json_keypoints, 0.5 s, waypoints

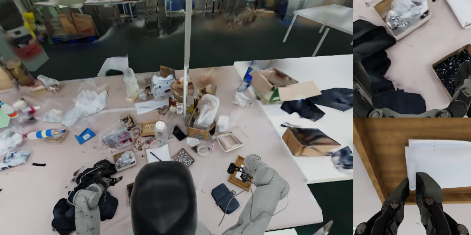R 416 -523 26, 3 -2 -100, 81 -58 3, 8. L 453 350 190, 77 -20 -61, -27 -96 -2, 120. Camera -62 -44 1230, 68 -3 -73, -8 -100 -3
{"right": {"points": [413.2, -521.2, 146.1, 404.8, -514.9, 25.7, 427.8, -531.5, 26.6]}, "left": {"points": [360.7, 374.5, 262.2, 434.2, 282.4, 188.5, 471.9, 417.4, 190.7]}}

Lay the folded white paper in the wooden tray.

{"right": {"points": [415.8, -519.7, 147.4, 411.8, -516.0, 27.1, 428.1, -527.6, 27.8]}}
